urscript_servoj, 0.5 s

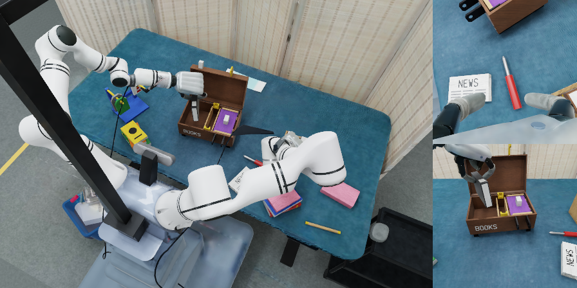R joints 47 -53 20 -116 14 48 -42, 399 -293 152, 1 55 -84, 91 -35 -22, 47, tips -3 89 129, -14 128 152, -15 87 76, -34 79 72, -51 80 66. L joints -69 -65 -7 -91 82 30 25, 460 71 195, 10 -6 -99, 44 -89 10, 21, tips 1 94 121, 21 117 148, 21 87 84, 37 78 73, 54 80 67. Camera -237 -341 1155, 48 22 -85, 42 -91 1
servoj([0.8177, -0.9204, 0.3494, -2.0180, 0.2408, 0.8437, -0.7288]) # right
rq_move(141) # right
set_thumb([-0.003, 0.089, 0.129]) # right
set_index([-0.014, 0.128, 0.152]) # right
set_middle([-0.015, 0.087, 0.076]) # right
set_ring([-0.034, 0.079, 0.072]) # right
set_little([-0.051, 0.080, 0.066]) # right
servoj([-1.2102, -1.1319, -0.1290, -1.5967, 1.4352, 0.5293, 0.4361]) # left
rq_move(202) # left
set_thumb([0.001, 0.094, 0.121]) # left
set_index([0.021, 0.117, 0.148]) # left
set_middle([0.021, 0.087, 0.084]) # left
set_ring([0.037, 0.078, 0.073]) # left
set_little([0.054, 0.080, 0.067]) # left

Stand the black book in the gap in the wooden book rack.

servoj([1.0082, -0.8144, 0.3928, -2.0263, 0.6884, 0.8237, -0.7090]) # right
rq_move(94) # right
set_thumb([-0.004, 0.086, 0.132]) # right
set_index([-0.014, 0.132, 0.153]) # right
servoj([-1.2413, -1.1311, -0.1585, -1.7598, 0.8741, 0.6171, 0.7738]) # left
rq_move(255) # left
set_index([0.021, 0.116, 0.148]) # left
